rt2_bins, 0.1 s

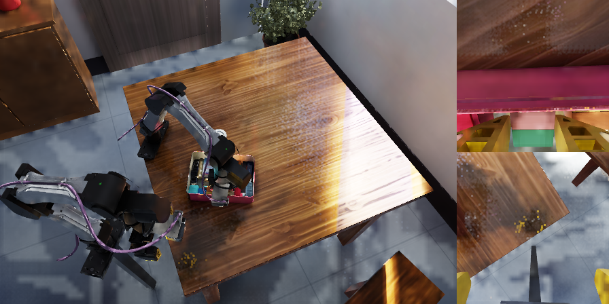R 255 -215 262, 34 2 -94, 6 -100 0, 93. L 346 57 43, 0 -4 -100, -99 -16 1, 31. Camera 495 -430 1084, -14 53 -84, 97 24 -1

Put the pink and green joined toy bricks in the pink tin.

0 128 128 128 128 128 128 0 128 128 128 128 128 128 184
